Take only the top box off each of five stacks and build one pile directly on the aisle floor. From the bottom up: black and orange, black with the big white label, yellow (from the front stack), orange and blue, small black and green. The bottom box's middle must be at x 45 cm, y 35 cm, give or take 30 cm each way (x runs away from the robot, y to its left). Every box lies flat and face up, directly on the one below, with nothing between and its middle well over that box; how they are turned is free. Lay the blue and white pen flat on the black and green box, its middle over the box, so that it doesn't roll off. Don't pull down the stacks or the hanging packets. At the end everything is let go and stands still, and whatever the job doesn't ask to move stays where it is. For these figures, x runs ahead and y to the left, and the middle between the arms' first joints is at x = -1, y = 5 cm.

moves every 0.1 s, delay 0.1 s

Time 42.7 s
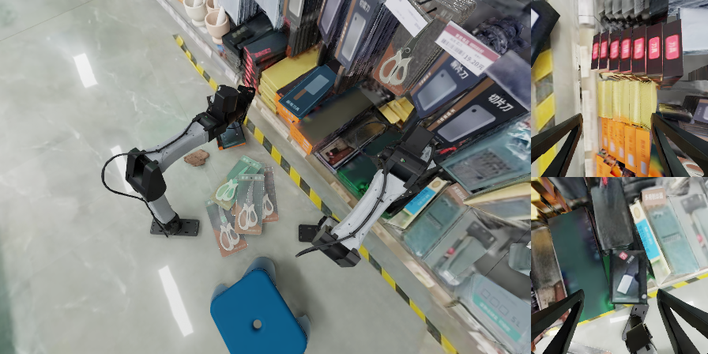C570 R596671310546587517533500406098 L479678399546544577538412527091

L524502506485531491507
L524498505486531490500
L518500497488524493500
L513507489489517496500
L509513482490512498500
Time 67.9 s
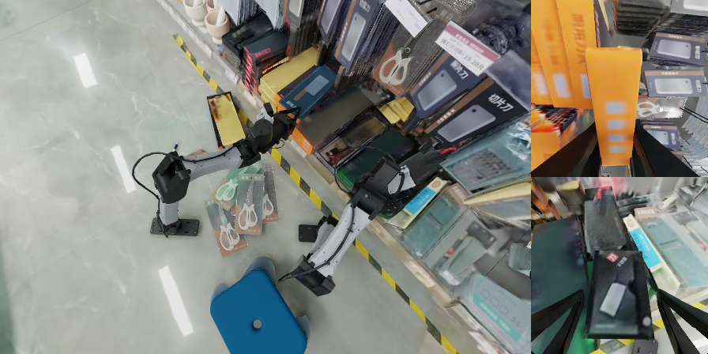C570 R599686305569568525533501406098 L524670373569500572500400501029

hold
hold
R501502500 L486500494500494500490
R502503499 L472498488500489500490
R502504499 L468497488500487500490
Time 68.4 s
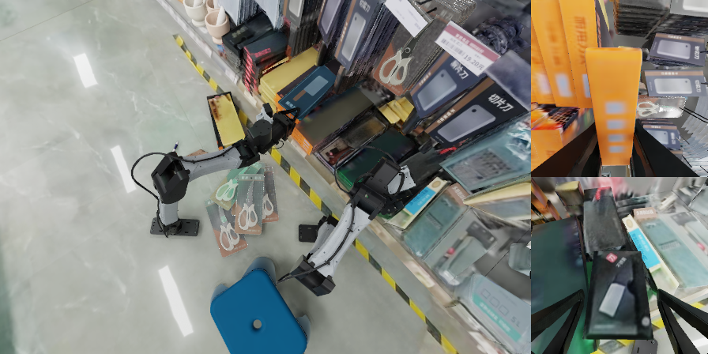C570 R600686304570568524532500405098 L520670371568501573500400501029

R502506500 L464495489500483500490
R501508502 L461494491501480500490
R500508503 L462493493501480499490
R500508504 L459492493502479499490
R501507504 L456490492502478499490
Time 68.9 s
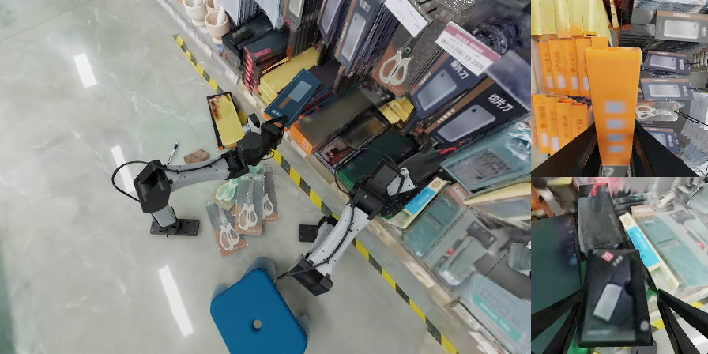C570 R601689304570568523531499405098 L509669363557503582501400503029

R501507504 L456489492503479499490
R501507503 L454487489503479499490
R500507504 L453486487503480498490
R500508504 L452484484504480498490
R500508505502498501500 L451484483504480498490
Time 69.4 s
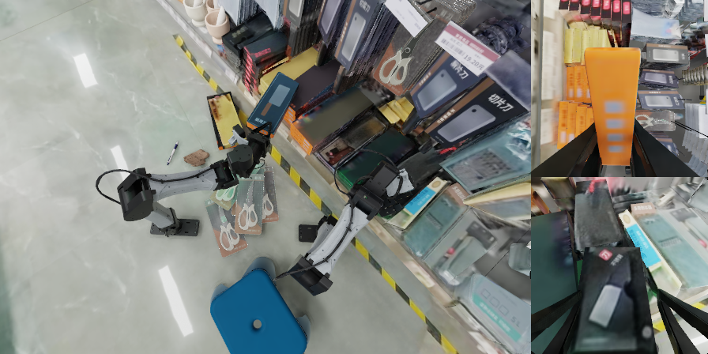C570 R601692303570567522531499405098 L494669356542504591503400503029

R500508505502498501500 L451483482504480497490
R500507505502498501500 L451482482504480497490
R499505505502498502500 L464482489504484496490
R499503504502498502500 L466493499504483496490
R499502504502498502500 L467501507504482494490
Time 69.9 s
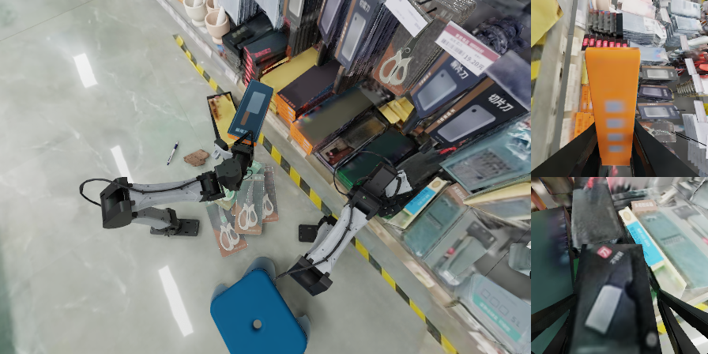C570 R602694304571567522530499405098 L479671349525506597507400504029

R498502504502498502500 L470499507505484492490
R498502505502497502500 L475495517506484489490
R497502505502497502500 L479492526507484486490
R498502504501497502500 L480497534507482485490
R498502503 L486498526506486487490
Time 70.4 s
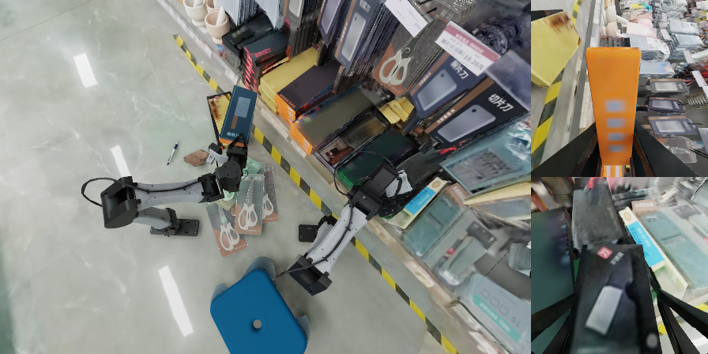C570 R602694304570568523531500405098 L470680355509507599511401506029

R499502502 L487501525506486488490
L487500527507486487490
L483504534507483486490
L486499527507486487490
L487496526508486486490
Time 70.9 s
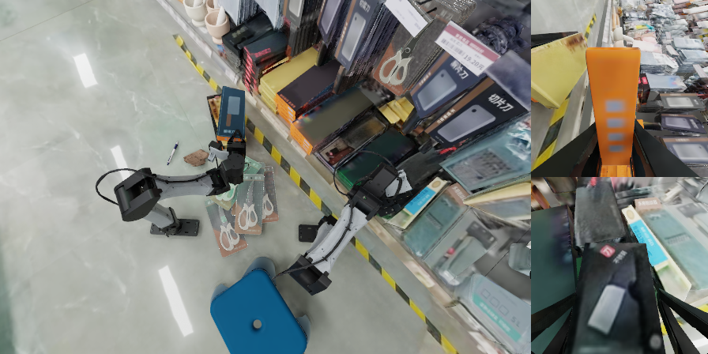C570 R601694304569568524533501405098 L465691364495509599514401510029

L488494528509485485490
L485500535509482485490
L488494529509485486490
L490495526510486485490
L492498524511487485490
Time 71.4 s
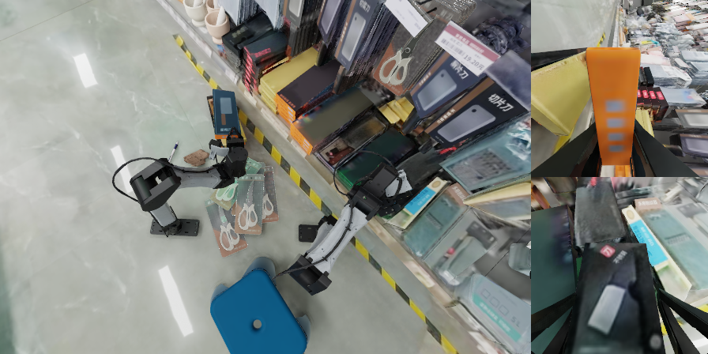C570 R601694304569568524533501405098 L459700372482510598513402512029

L492503526511486485490
L492510522509488487490
L494508515509490487490
L498503511510492486490
L500495509511493486490
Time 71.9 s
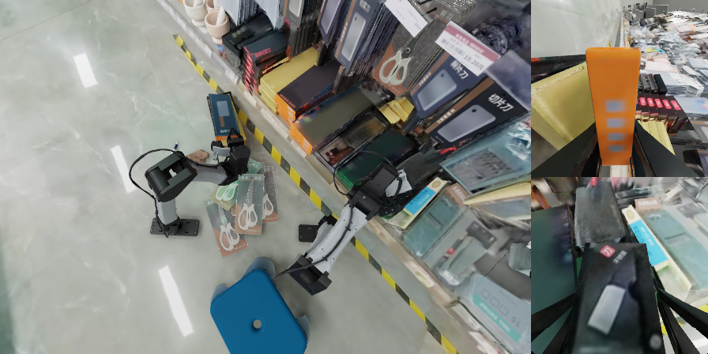C570 R601694304569568524533501405098 L457711377475511596511402514029

L500494508511493487490
L499493508510494487490
L499494508510494488490
L499495507509494489490
L499497507508494490490
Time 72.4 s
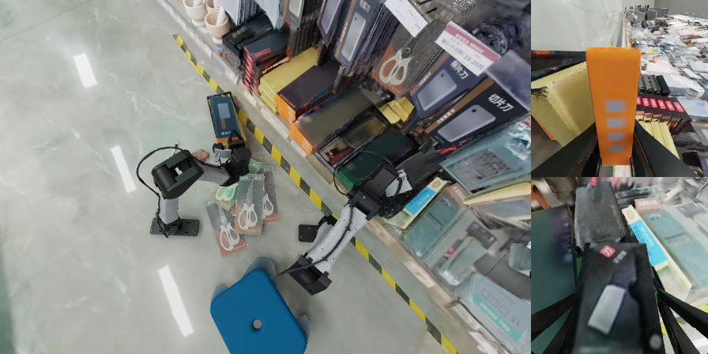C570 R601694304569568524533501405098 L457714378475510596507401512029

L498499507507494491490
L498501506506495492490
L498503506506495493490
L498502506505495495490
L499502506505495495490
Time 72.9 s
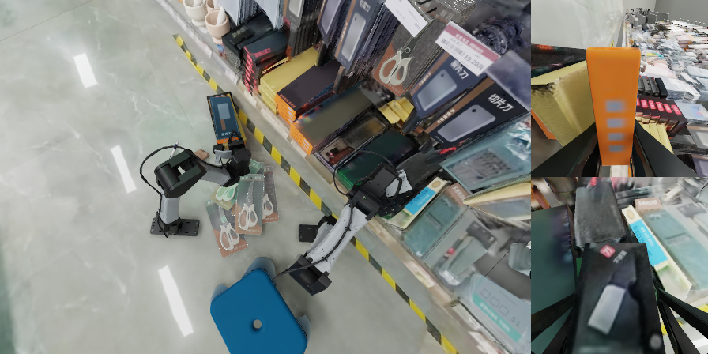C570 R601694304569568524533501405098 L457715378474509596502400510029

L498501506504495496490
L498500506504495496490
L498500506503496497490
L499500506503496497490
L498500505503496497490
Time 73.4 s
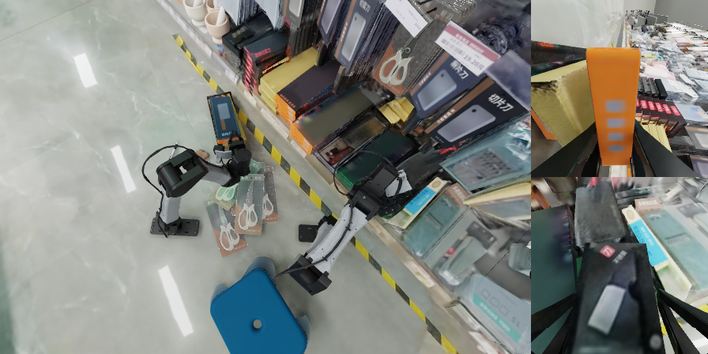C570 R601694304569568524533501405098 L458716378473508596501400508029

L497499504502497498490
L497498502502498499490
L497497501
L499497500
L500497499
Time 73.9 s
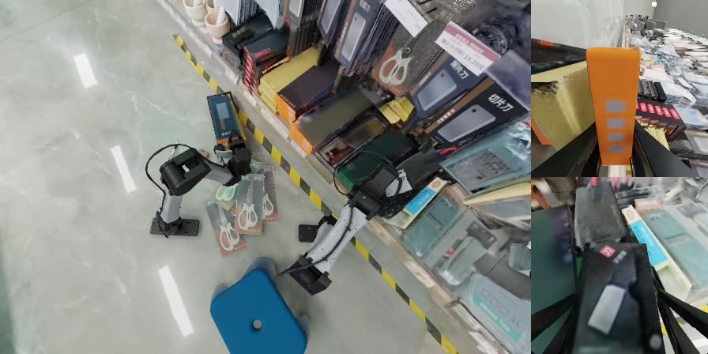C570 R601694304569568524533501405098 L457716380471507595499400507029

L501497499
L502497500
L502497500
L502497500
L502497500
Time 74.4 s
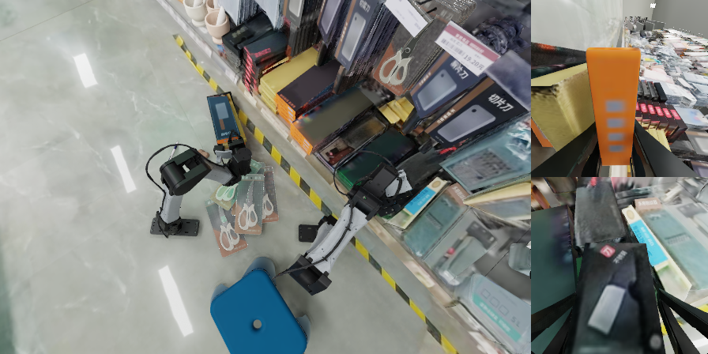C570 R601694305569568524533501405098 L456716379470506595500400507029

L502498500
L502498500
L502499500
L502499500
hold
R500500500500501500464 L502499500500501499525
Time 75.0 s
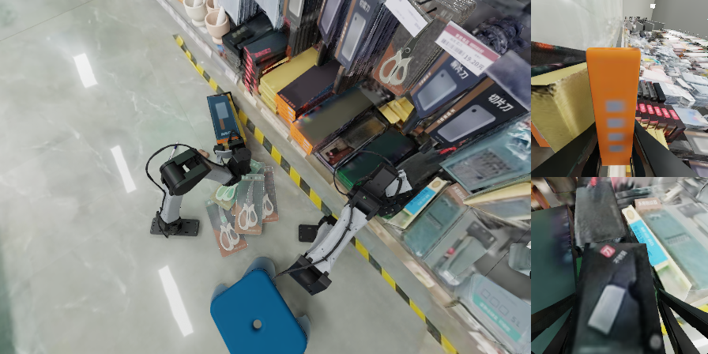C570 R601694305569568524533501405098 L456716379470506595499400506029

R500500500500500500464 L502499500500501499525
R500499500501501500481 L502500500500501500518
R500499499501501499488 L501504499498501502500
R500500500500500500488 L501504499498501502500
R501500499500501500488 L501504499
